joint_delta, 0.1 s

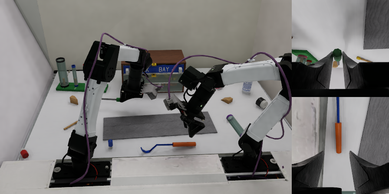R joints 55 69 47 -45 -19 -39, 108 -89 92, -8 48 -87, 99 14 -1, 54. L joints -31 120 96 -64 -11 71, 375 159 63, 11 14 -98, -98 20 -8, 19. Camera -765 120 822, 83 -5 -55, -5 -100 0

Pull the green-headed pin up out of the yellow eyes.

R500500500500500500501 L508523508468504543481
